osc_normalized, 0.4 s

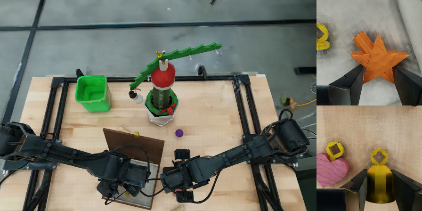R -102 -105 19, 0 15 -99, 100 -2 0, 26. L -92 114 70, -1 -1 -100, 63 77 -1, 32. Camera -149 -7 843, 40 -2 -91, -3 -100 1

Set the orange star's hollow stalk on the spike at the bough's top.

[-0.004, 0.002, 0.210, 0.002, -0.003, 0.001, 0.67, 0.002, -0.001, 0.208, 0.000, 0.000, 0.000, 0.47]
